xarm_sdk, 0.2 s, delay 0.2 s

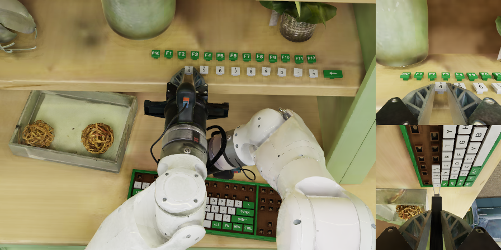R 566 20 116, 10 72 -68, -99 14 0, 15. L 633 -32 370, 99 -4 -17, -4 -100 0, 14. Camera 9 -17 1196, 53 -1 -85, 0 -100 2
right.set_servo_cartesian([566.1, 19.9, 116.3, 179.6, 46.9, -98.0])
right.set_gripper_position(143)
left.set_servo_cartesian([633.2, -32.3, 370.1, 179.4, -80.4, -1.7])
left.set_gripper_position(142)

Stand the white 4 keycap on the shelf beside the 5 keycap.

right.set_servo_cartesian([566.4, 20.3, 116.5, 179.9, 47.0, -97.8])
right.set_gripper_position(0)
left.set_servo_cartesian([639.0, -31.7, 363.2, 178.6, -80.4, -0.6])
left.set_gripper_position(0)
